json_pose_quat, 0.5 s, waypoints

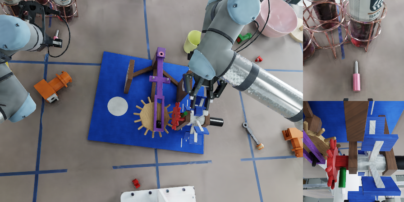R 361 -106 205, -85 14 -50, -16 -99 1, 41. L 643 372 86, 49 -8 -87, -16 -99 0, 32. Camera 152 199 850, 32 -22 -92, -8 -98 20
{"right": {"position": [0.361, -0.106, 0.205], "rotation": [0.038, -0.864, 0.072, 0.498], "gripper": 0.041}, "left": {"position": [0.643, 0.372, 0.086], "rotation": [0.021, 0.963, -0.079, 0.256], "gripper": 0.032}}

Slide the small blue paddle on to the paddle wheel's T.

{"right": {"position": [0.360, -0.116, 0.204], "rotation": [0.040, -0.864, 0.073, 0.496], "gripper": 0.001}, "left": {"position": [0.643, 0.372, 0.087], "rotation": [0.020, 0.963, -0.078, 0.256]}}
